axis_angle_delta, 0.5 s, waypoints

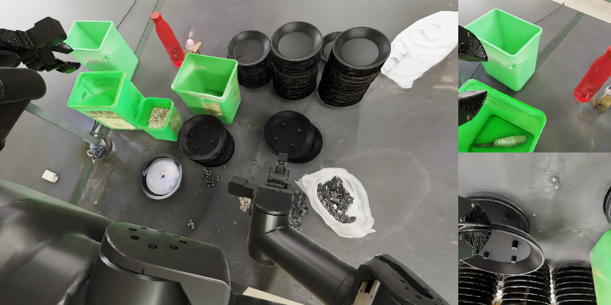R 353 -290 102, 79 5 -61, 61 4 79, 5. L 436 417 338, 53 23 -82, -64 -53 -56, 38. Camera 108 -324 857, 27 26 -93, 30 -94 -18

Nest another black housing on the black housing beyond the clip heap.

right position: 1.2 -2.4 -6.3; rotation: -0.13 0.14 -0.98 6.7; gripper: 0.0
left position: 0.0 0.0 0.0; rotation: 0.36 0.93 0.00 0.1; gripper: 3.9
